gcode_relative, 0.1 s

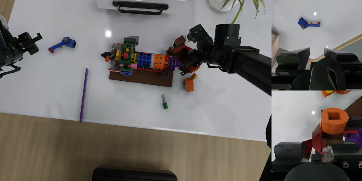R 531 -181 101, 43 28 -86, -56 83 -1, 17. L 462 378 211, 55 14 -83, -46 88 -15, 35. Camera 207 12 773, 24 2 -97, 7 -100 0

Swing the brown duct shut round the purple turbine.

T1 G91 G1 X-1.9 Y0.1 Z-0.6 A0.3 B0.0 C-1.4 S0.0
T2 G91 G1 X0.0 Y0.0 Z0.0 A0.0 B0.0 C0.0 S36.0
